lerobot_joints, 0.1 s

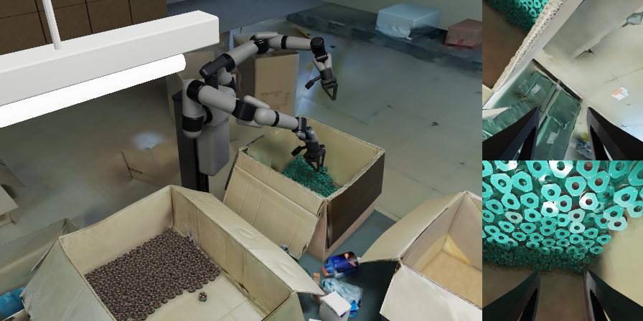R joints -90 5 -93 -74 -26 -12 -54, 531 90 953, 38 -2 -93, 6 100 0, 41. L joints -104 68 -81 -75 -19 -59 -42, 496 311 1201, 44 -17 -88, -35 87 -35, 42. Torso joints 640. Base. Camera 958 -1471 2072, -39 73 -56, 88 47 0
{"right_j1.pos": -89.5, "right_j2.pos": 4.6, "right_j3.pos": -93.0, "right_j4.pos": -74.4, "right_j5.pos": -25.7, "right_j6.pos": -12.1, "right_j7.pos": -53.7, "right_grip.pos": 46, "left_j1.pos": -103.7, "left_j2.pos": 67.5, "left_j3.pos": -81.3, "left_j4.pos": -74.9, "left_j5.pos": -18.9, "left_j6.pos": -58.5, "left_j7.pos": -41.6, "left_grip.pos": 46, "t1.pos": 640.0, "forward.pos": 0.0, "left.pos": 0.0, "turn_left.pos": 0.0}

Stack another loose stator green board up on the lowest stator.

{"right_j1.pos": -81.9, "right_j2.pos": -2.2, "right_j3.pos": -93.1, "right_j4.pos": -64.5, "right_j5.pos": -28.9, "right_j6.pos": -11.3, "right_j7.pos": -53.7, "right_grip.pos": 48, "left_j1.pos": -103.7, "left_j2.pos": 67.5, "left_j3.pos": -81.3, "left_j4.pos": -74.9, "left_j5.pos": -18.9, "left_j6.pos": -58.5, "left_j7.pos": -41.6, "left_grip.pos": 48, "t1.pos": 640.0, "forward.pos": 0.0, "left.pos": 0.0, "turn_left.pos": 0.0}
